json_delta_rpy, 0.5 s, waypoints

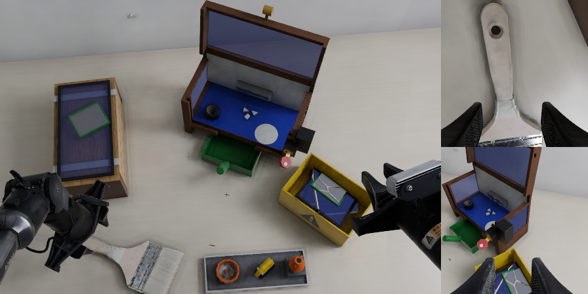R 261 -236 273, 85 22 -48, 24 -97 -1, 30. L 292 230 68, 1 -14 -99, 82 -56 9, 49. Camera 4 33 950, 44 -6 -89, -13 -99 0

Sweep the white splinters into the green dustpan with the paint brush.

{"right": {"position": {"x": -0.2, "y": 0.5, "z": 0.4}, "rotation": {"roll": 0.0, "pitch": 0.1, "yaw": 0.2}, "grip": 0.31}, "left": {"position": {"x": -4.4, "y": -0.9, "z": -13.5}, "rotation": {"roll": -0.4, "pitch": 5.5, "yaw": 4.6}, "grip": 0.46}}
